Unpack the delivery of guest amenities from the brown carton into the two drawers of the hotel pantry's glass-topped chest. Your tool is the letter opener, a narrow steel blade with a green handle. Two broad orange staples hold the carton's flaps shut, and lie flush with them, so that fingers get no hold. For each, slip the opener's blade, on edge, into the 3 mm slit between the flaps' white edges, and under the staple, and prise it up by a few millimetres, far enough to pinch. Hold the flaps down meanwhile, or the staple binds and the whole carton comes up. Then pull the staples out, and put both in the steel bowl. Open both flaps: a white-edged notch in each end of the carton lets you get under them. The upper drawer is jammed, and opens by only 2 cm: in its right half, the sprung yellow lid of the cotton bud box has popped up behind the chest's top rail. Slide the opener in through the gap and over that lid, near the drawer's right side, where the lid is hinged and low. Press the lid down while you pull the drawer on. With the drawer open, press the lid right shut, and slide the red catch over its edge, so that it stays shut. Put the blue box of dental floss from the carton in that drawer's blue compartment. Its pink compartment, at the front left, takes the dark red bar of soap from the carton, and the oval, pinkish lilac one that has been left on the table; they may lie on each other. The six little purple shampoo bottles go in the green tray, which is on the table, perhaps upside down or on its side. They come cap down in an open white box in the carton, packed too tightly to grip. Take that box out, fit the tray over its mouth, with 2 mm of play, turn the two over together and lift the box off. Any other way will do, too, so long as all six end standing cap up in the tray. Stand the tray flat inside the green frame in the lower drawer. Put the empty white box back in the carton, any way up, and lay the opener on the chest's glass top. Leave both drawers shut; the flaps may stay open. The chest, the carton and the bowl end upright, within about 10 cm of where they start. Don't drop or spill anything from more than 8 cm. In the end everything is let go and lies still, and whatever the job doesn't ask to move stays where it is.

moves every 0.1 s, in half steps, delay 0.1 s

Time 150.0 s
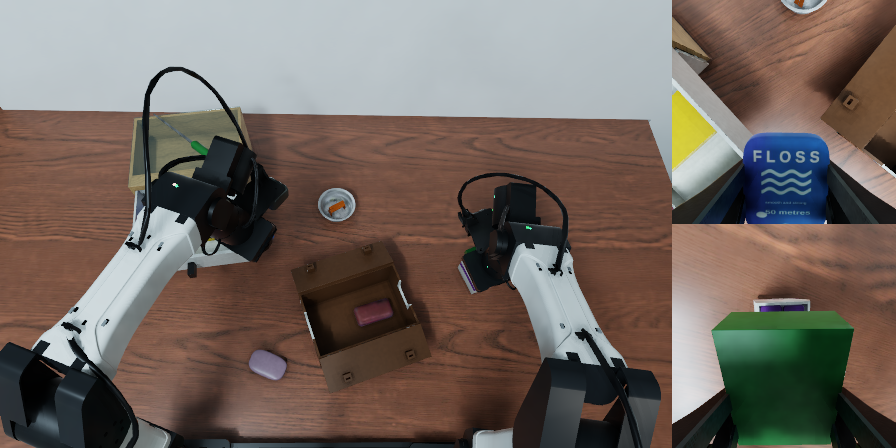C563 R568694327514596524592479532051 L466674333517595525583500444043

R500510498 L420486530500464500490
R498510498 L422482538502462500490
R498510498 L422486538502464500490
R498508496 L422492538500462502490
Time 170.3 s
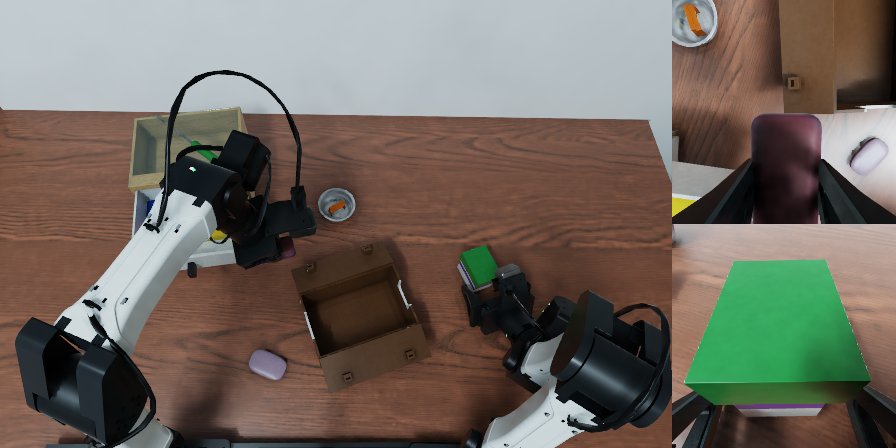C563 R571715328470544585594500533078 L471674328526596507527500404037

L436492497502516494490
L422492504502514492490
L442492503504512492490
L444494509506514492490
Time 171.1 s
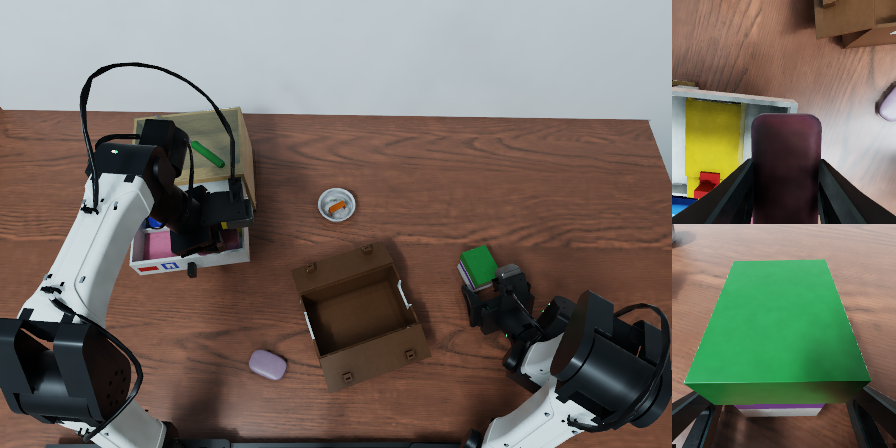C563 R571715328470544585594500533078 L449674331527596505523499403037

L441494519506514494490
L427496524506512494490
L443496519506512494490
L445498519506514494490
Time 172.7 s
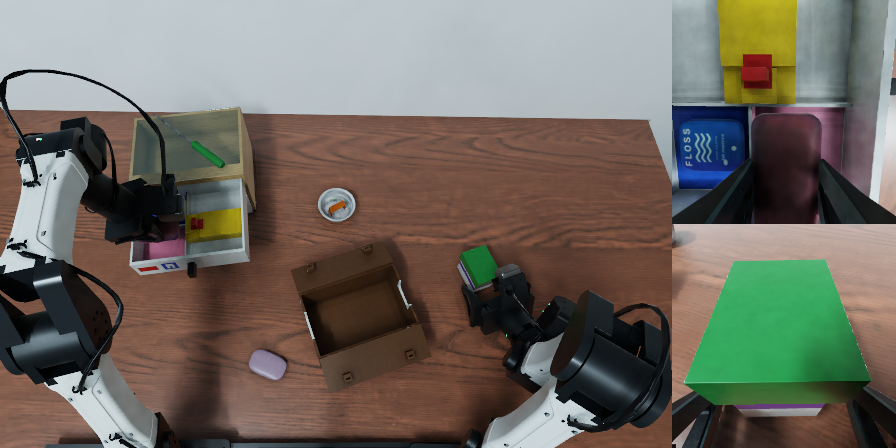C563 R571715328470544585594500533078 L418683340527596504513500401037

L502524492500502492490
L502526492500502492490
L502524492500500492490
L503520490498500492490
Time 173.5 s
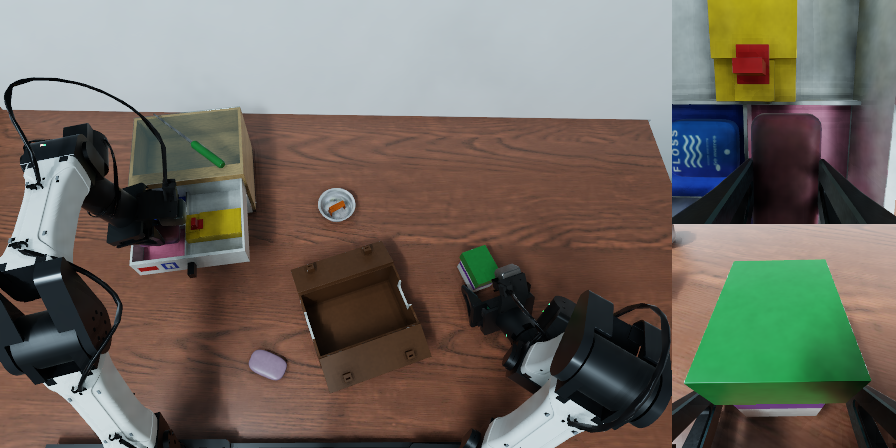C563 R571715328470544585594500533078 L417687340528596504513500401037

L504506494
hold
hold
hold
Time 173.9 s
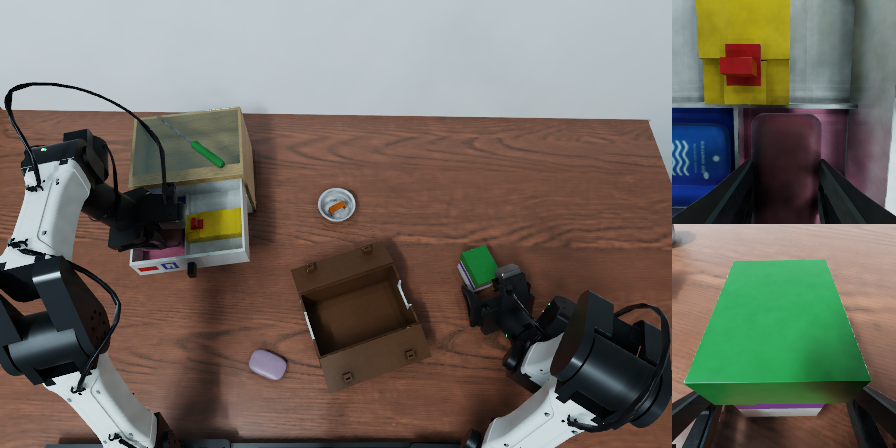C563 R571715328470544585594500533078 L418688339530595503513499401037

hold
hold
hold
R498500500500500500460
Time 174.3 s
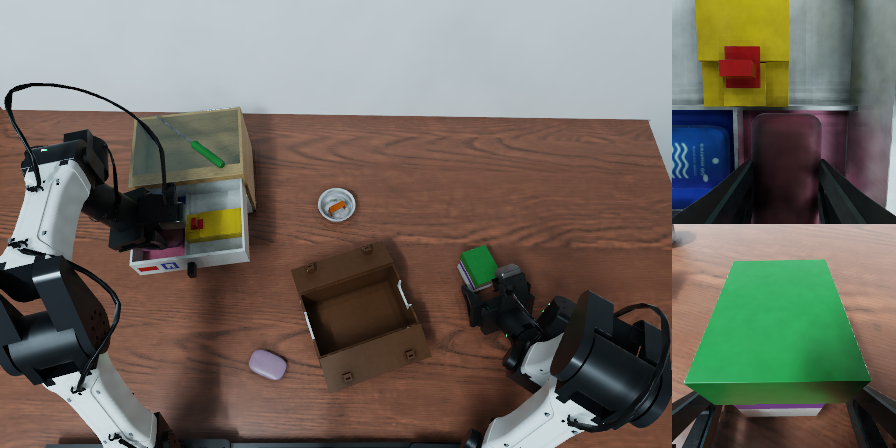C563 R571715328470544585594500533078 L418688339531595503513499401037

R498500500500500500460
R500500500500500500460
R500502500500500500460
R500500500500500500460
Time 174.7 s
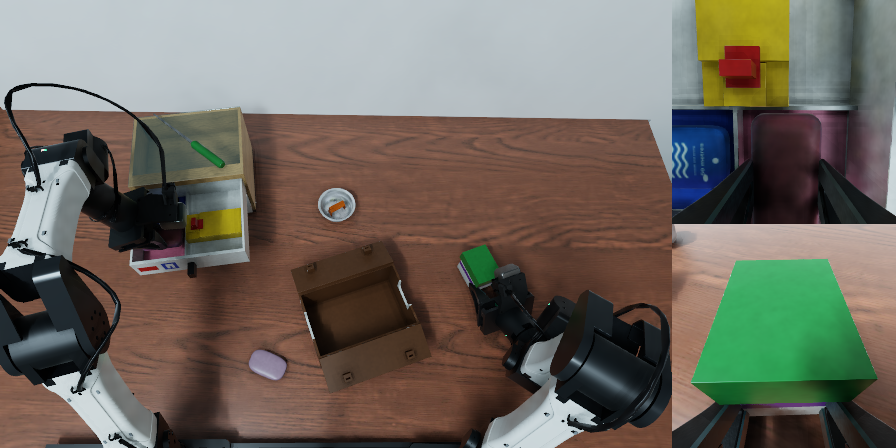C563 R571715328470544585594500533044 L418688339531595503513499401037

R500500500500500500460
R502488498 L496502498
R502474498498500498490 L492508498
R506466496490496493490 L492512496
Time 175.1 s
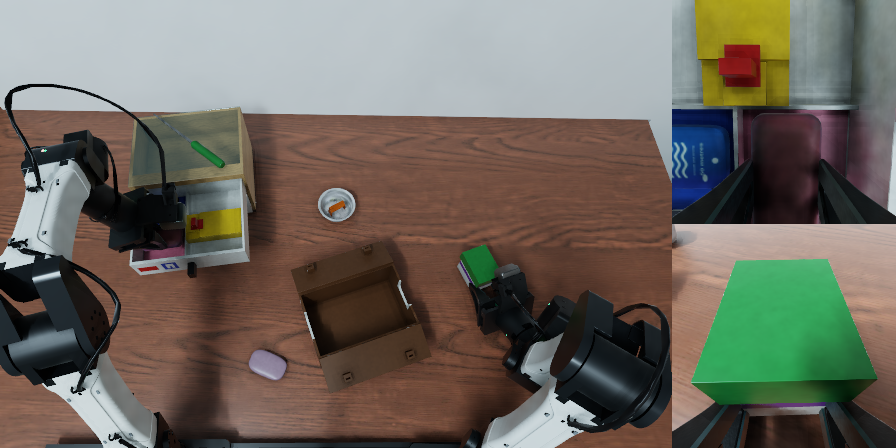C563 R571714328470545584594501534044 L418689339531595503513499401037

R512462495487492483490 L494516498
R524458499486488471490 L496520498
R534456500486484461490 L498524498
R540452502486480455490 L500518498
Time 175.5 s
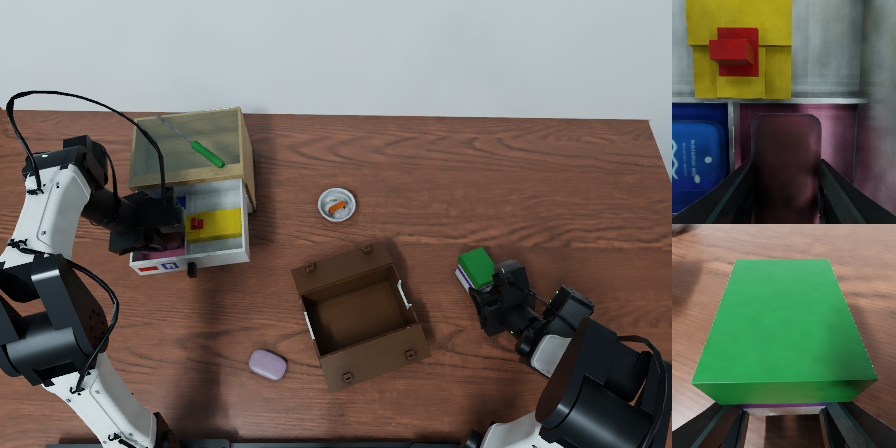C563 R570712325465558573592508538044 L417691339531595504513500401037

R542450506487478449490 L500510496
R545448510487476447490 L500506498
R543450512485474449490 L500504500
R541452512483474449490
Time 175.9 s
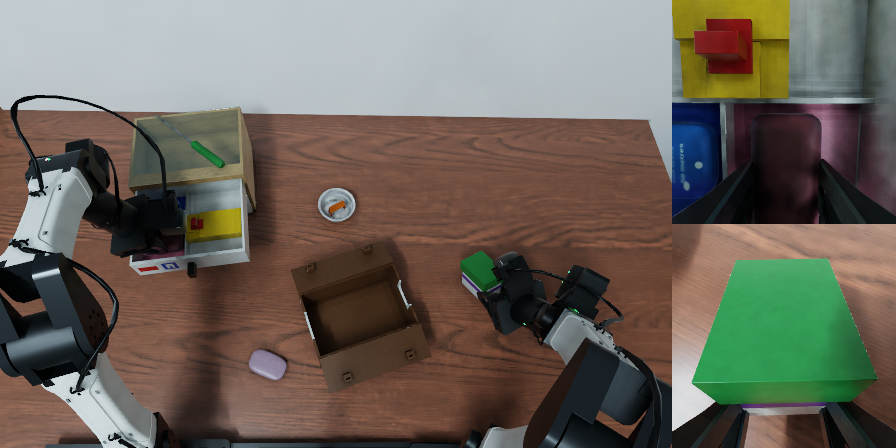C563 R573709322468576557588502547044 L417693338531595504513500401037

R541454510483474451490
R538458508479474453490
R538462506477476453490
R536472506476476455490
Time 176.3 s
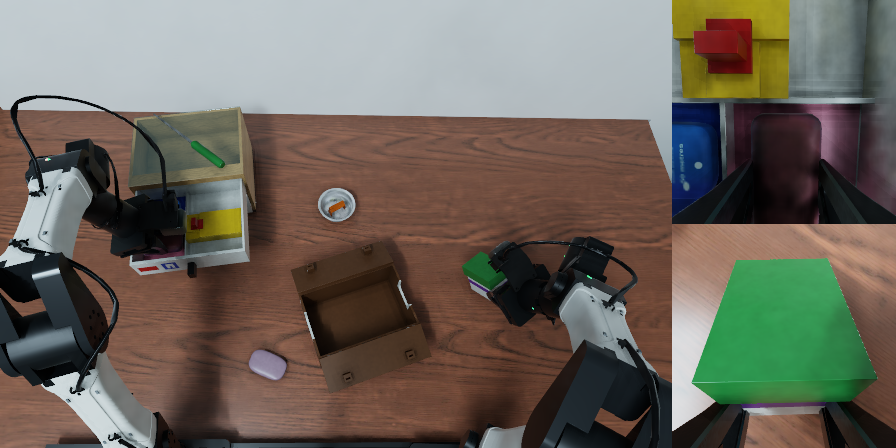C563 R575705321475588541581495559044 L417693338531595504513500401037

R534482502472478457490
R532486498470478458490
R532484500470478458490
R534486500470480458490
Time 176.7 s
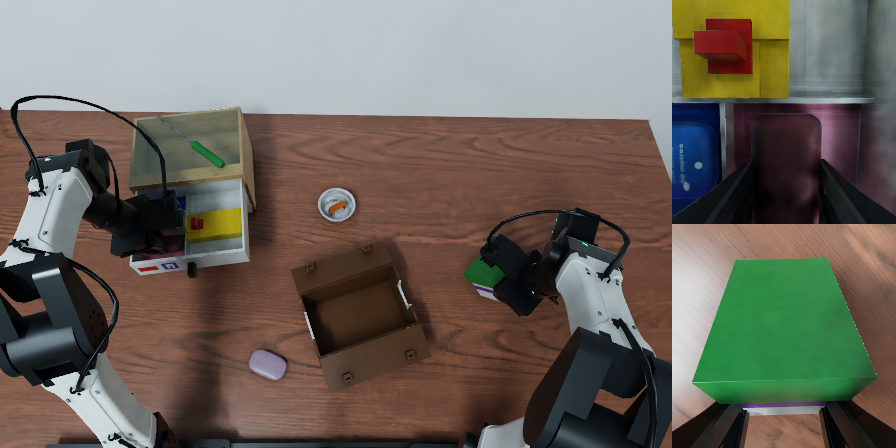C563 R577702321488597522571493570044 L417693338531595504513500401037

R534488498470480458490
R534490496470480458490
R532492494468480458490
R532494496468480456490
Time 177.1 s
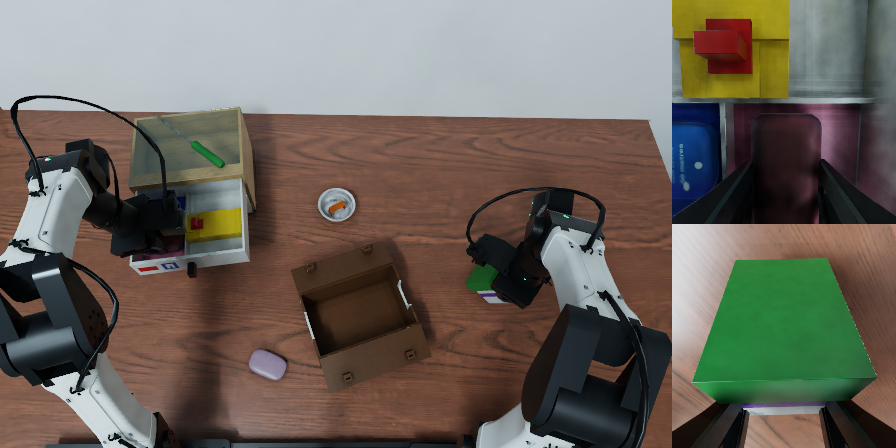C563 R579702320505600500559497580044 L417693338531595504513500401037

R534496496468480456490
R532498498478486465490
R530498500489492475490
R526498501495494480490
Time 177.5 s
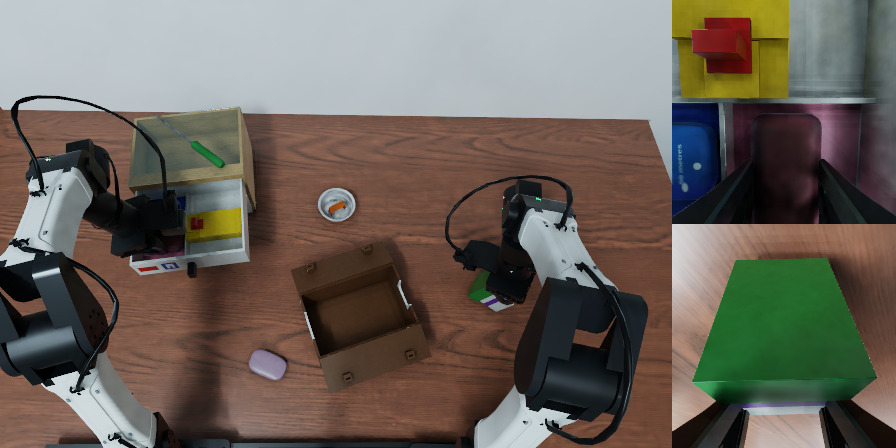C563 R580705319521597485551502586044 L417693338531595504513500401037

R520500503495494484490
R516502503497496486490
R514500501497498490490
R516500501498498492490
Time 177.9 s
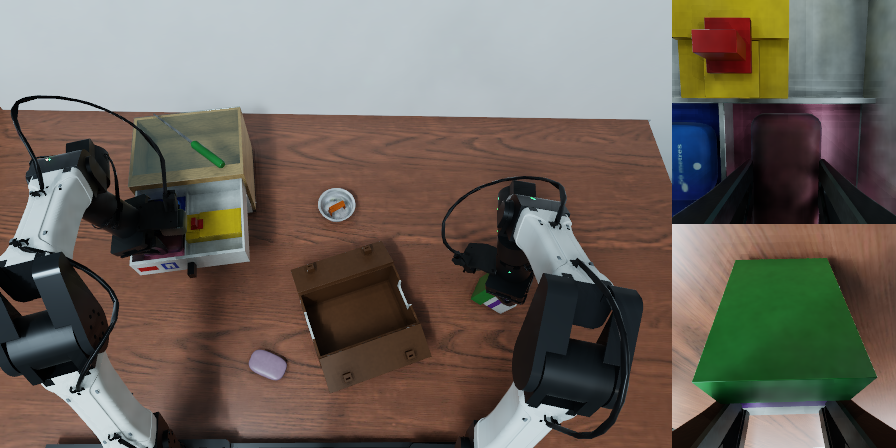C563 R581705319525595484549502587044 L417693338531595504513500401037

R516500501498498492490
R516500501498498492490
R514500499498500492490
R512500499498500494490
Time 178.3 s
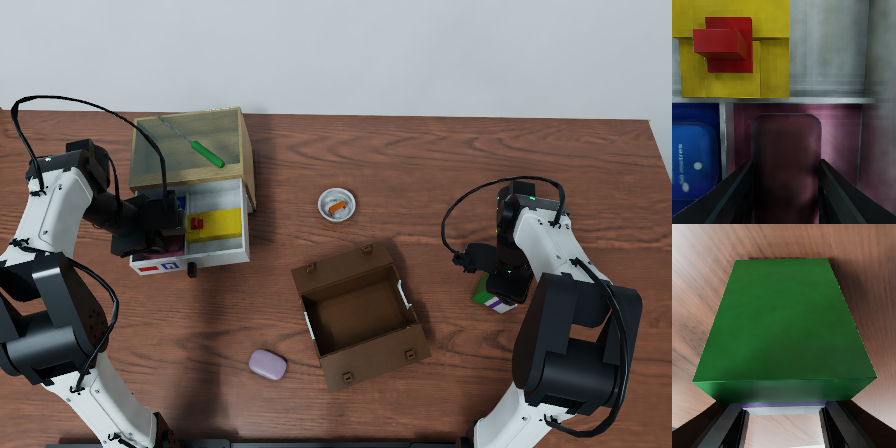C563 R581705319527595483549502587044 L417693338531595504513500401037

R508500500
R504500500
hold
hold
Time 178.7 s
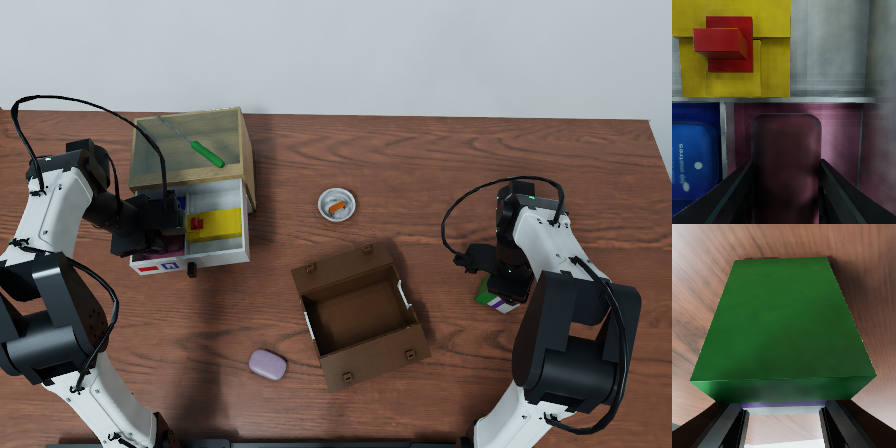C563 R582705319529594483549501587044 L417693338531595504513500401037

hold
hold
R500500500500500500540 L500500500500500500514
R500500500500500500540 L500500500500500500511
R500500500500500500540 L500500500500500500509
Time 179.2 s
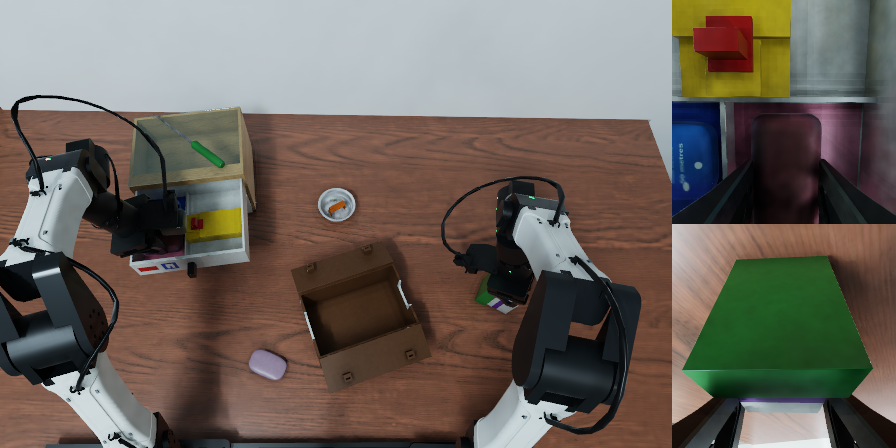C563 R582706319529594482549501587065 L416693338531595504513500401043

R498498500502500502510
hold
hold
hold
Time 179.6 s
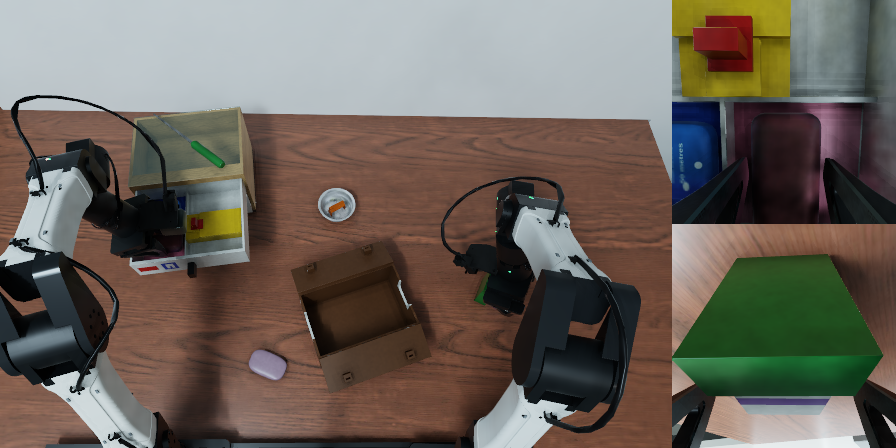C563 R583706319529594482549502587090 L416693338531595504513500401048

hold
R490470505 L500478500
R482440509 L500456500
R485418513508508502500 L500428500
R487410517516518501500 L500414500
R491428511520530503500 L505414488510502503500
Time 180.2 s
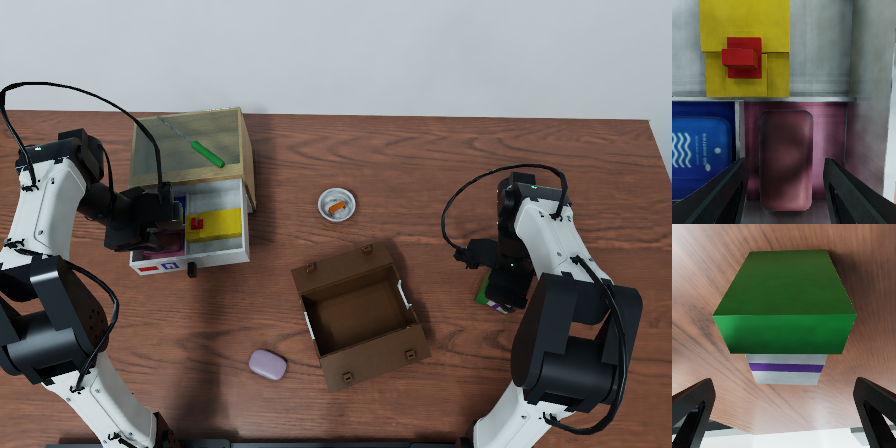C563 R582700319529594480548504588090 L417687339531595503513499401048

R492452508522538505500 L512422471516504505500
R492472502516536505500 L516434463514506503500
R494478498514536505500 L529456438510508503500
R496478498516536505500 L536488422502512502500
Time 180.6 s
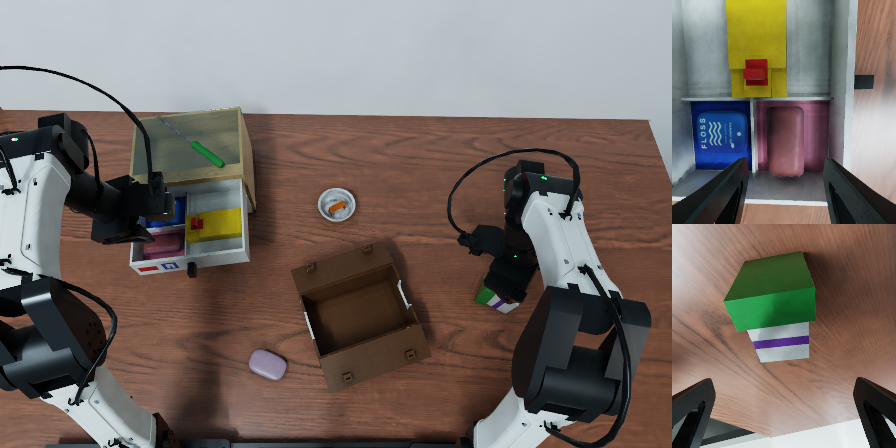C563 R580693320525595484560498580090 L417675336529595509512506401048

R498478500518538505500 L541508408498512500500
R498478500516530503500 L532506434502512502500
R498480498514532505500 L534506434502512502500
R498482496514532505500 L538512428502514502500
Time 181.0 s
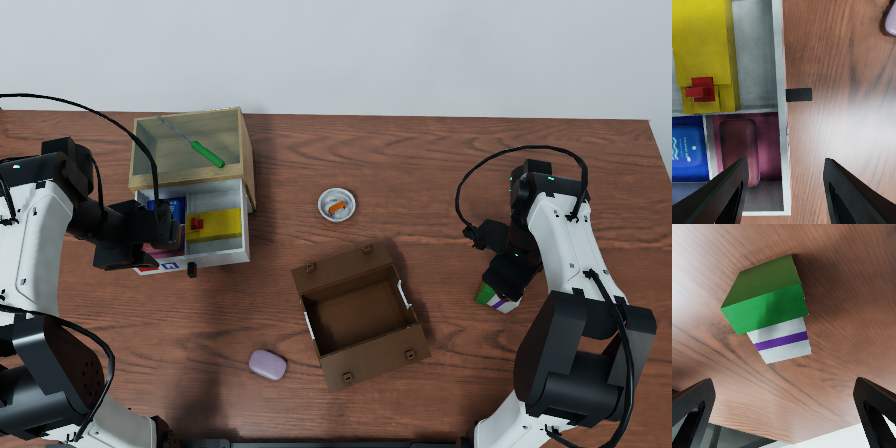C563 R580692320522597485569495572090 L422675326529595506507504400048

R498484496516536505500 L543516414500514502500
R496484496514530505500 L534510432502512502500
R496486494512530505500 L534512434500512504500
R496492494512532505500 L540518430500514504500
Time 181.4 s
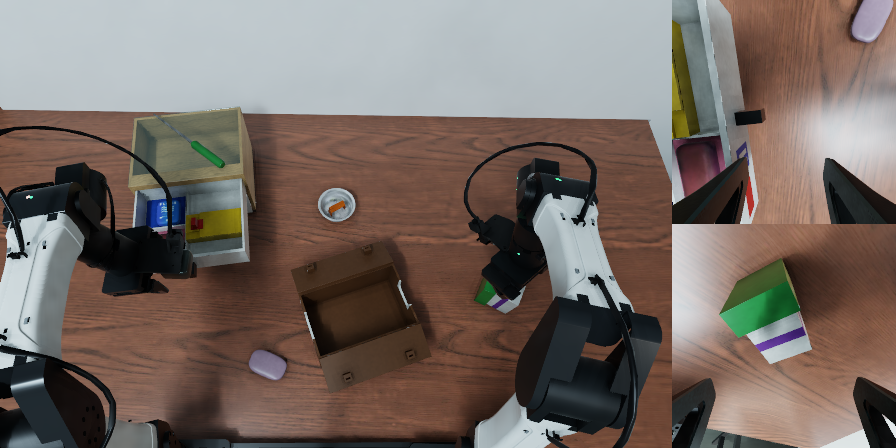C563 R580691321518598488579493561090 L428677314529596505500505400048

R496492492514536505500 L548524417498516504500
R495492490512530505500 L535516436500510502500
R495494488510532507500 L537520442500510502500
R495494490512534507500 L545528439498512502500
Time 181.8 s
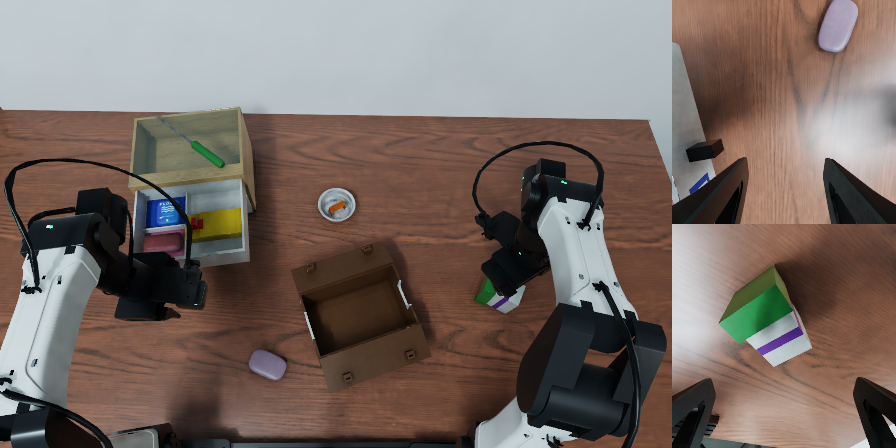C563 R580690321516598491585491552090 L433679305528596502493504400048

R495496490512536507500 L556532427496514502500
R495494488510530505500 L541522442498508502500
R495494488510530505500 L545526451498508502500
R495496488510532507500 L556532457498510504500
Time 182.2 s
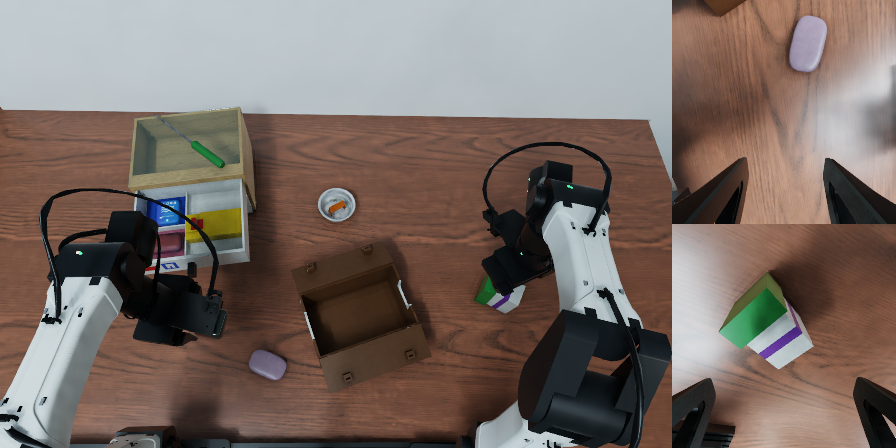C563 R580690321513599495592490539090 L442683296527596499481504402048

R495496490512536507500 L569540448494512504500
R495496490510530507500 L548530457494504504500
R493494488510530507500 L546532463494502504500
R493494488510532507500 L555536471496504504500
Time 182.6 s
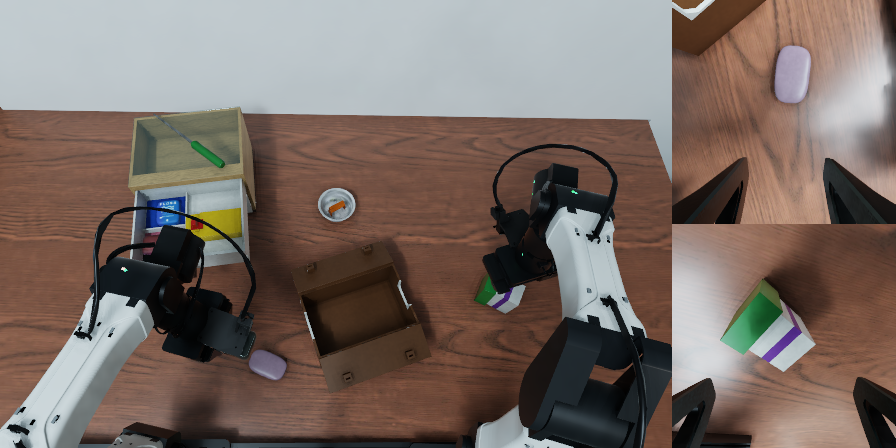C563 R579689321510599498596491526090 L452688292525597496471503405048

R493494490512536507500 L566542466494508504500
R495496490510530505500 L542534470490502505500
R495496490510532507500 L527550473490498507500
R495496488510534507500 L519558477492498504500
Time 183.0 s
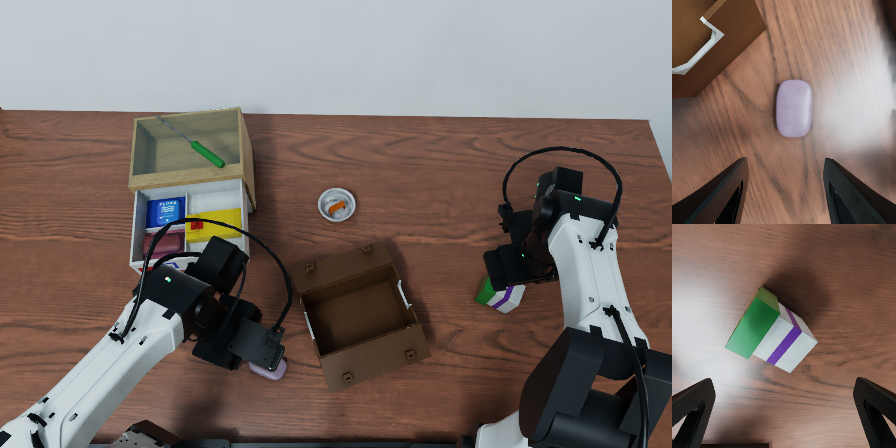C563 R579689321509600502599491514090 L463692290524597495463504407048

R495496488510534507500 L515562473492498506500
R495496490508530508500 L507550474490496507500
R495496490512536507500 L499532478492496504500
R495498490515544509500 L493520482494494504500
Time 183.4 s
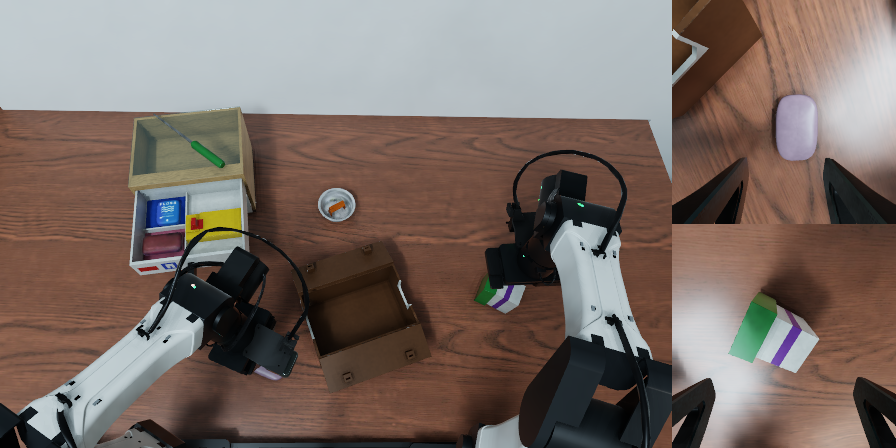C563 R579689321507600506600493500090 L466699289523597493461503408048

R493496486517550511500 L493514482496496502500
R493496488519554511500 L493514482496496502500
R493500488519556513500 L493514482496496502500
R493504488519556513500 L493514484496496502500
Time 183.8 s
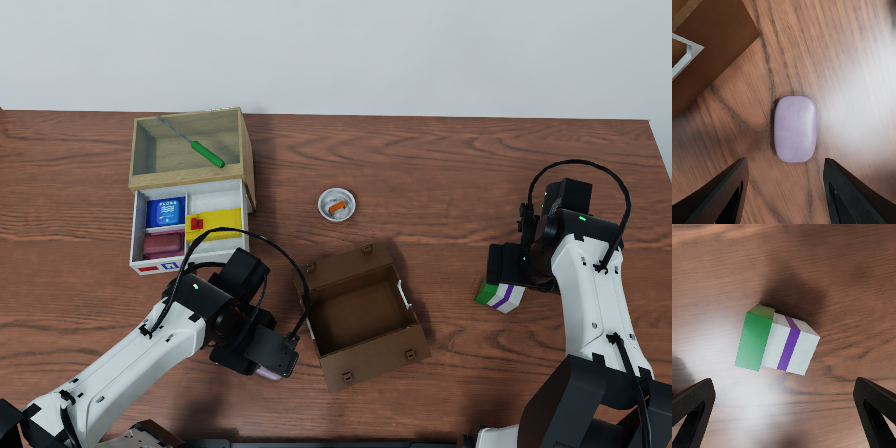C563 R579688321507599514598496479090 L466699288523597492461502408048

R495514486513546513500 L495508488
R495520486509536512500 L498502494
R495522488504526508500
R495520488502520506500
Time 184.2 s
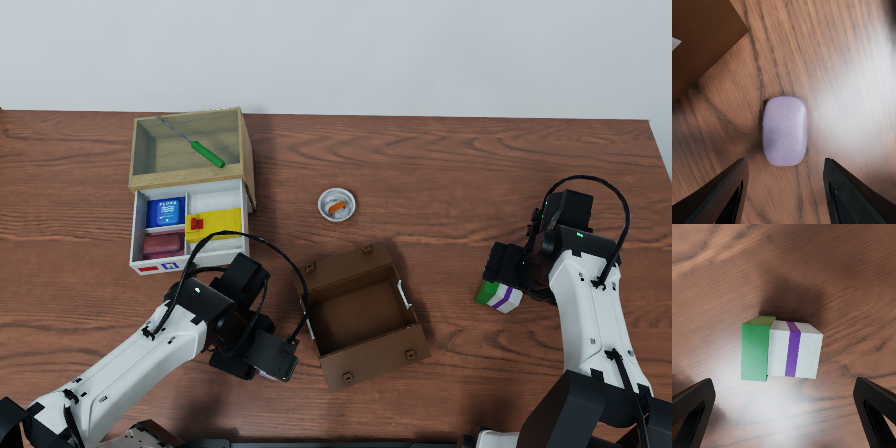C563 R579691320507598520592502461090 L465701286522597490463499407048

R497516490504518506500
R497516490504516506500
R495518488504514506500
R497512488502512504500
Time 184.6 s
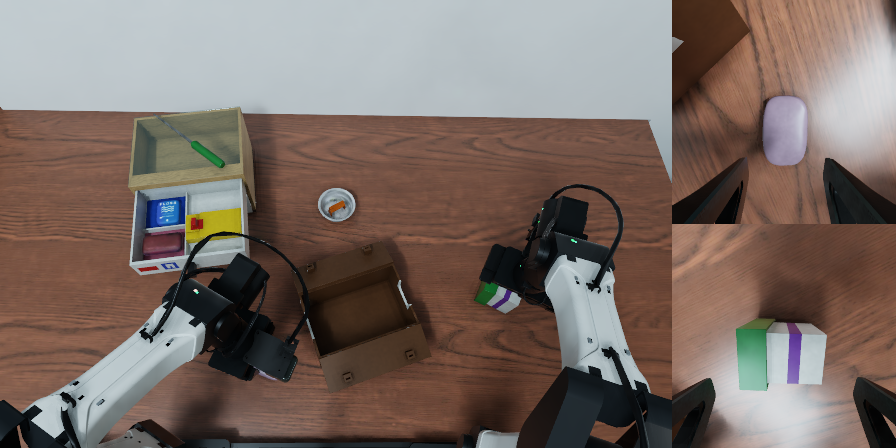C563 R579694320507597521590504456090 L465701286522597491463500407048

R497506488502510504500
R500500492502508504500
R498500492502508502500
R500498492502508502500
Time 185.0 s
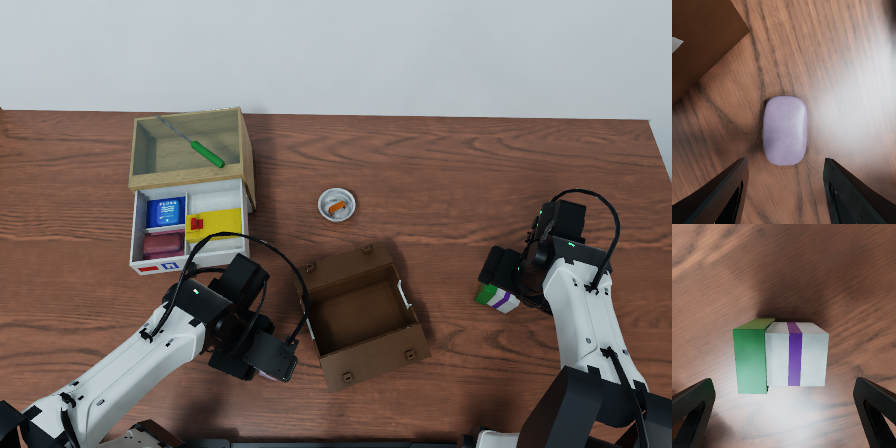C563 R578695320507597522589504454090 L465701286522597491463500407048

R500500492502506502500
R500500492
R500500496
hold
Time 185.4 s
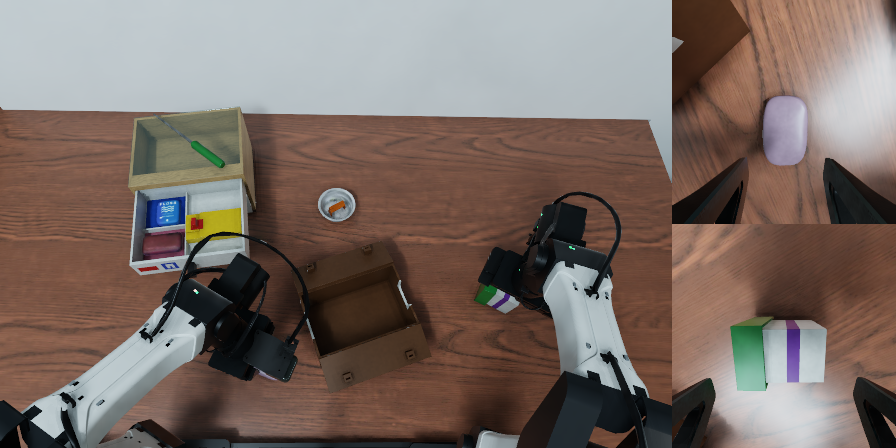C563 R578695319507597522588505452090 L465701286522597491463500407048

hold
hold
R500522504 L504512500500504500532
R499544510500496500500 L508524498500506500532
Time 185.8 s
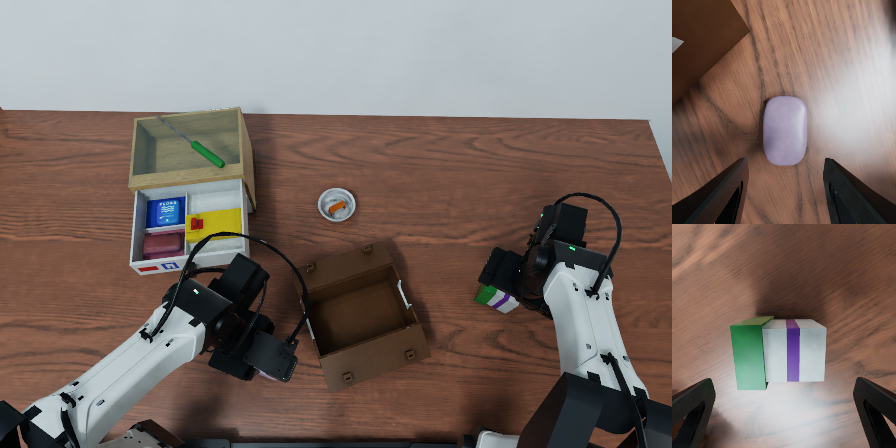C563 R578695319506597522587506451090 L465701286522597491463500407048

R498560508 L504540494498506502515
R498568506492496502500 L497548490496504502500
R496554500488496503500 L493540490494502504500
R496544498490496503500 L494536492494502504500
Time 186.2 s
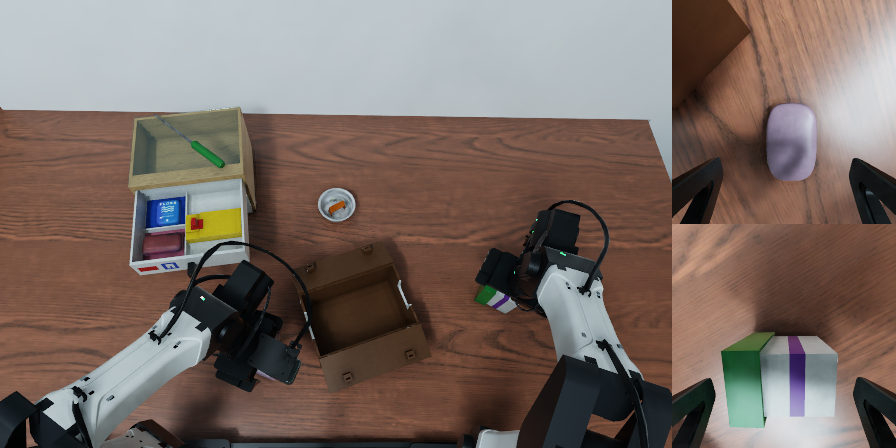C563 R579702322507596526587506452090 L467706286523597493461503408079

R496538502494496502500 L498536496494502502500
R496536500494496502500 L496536492494502504500
R496530494492496502500 L496532492494502504500
R496524494492496500500 L498528494494502502500
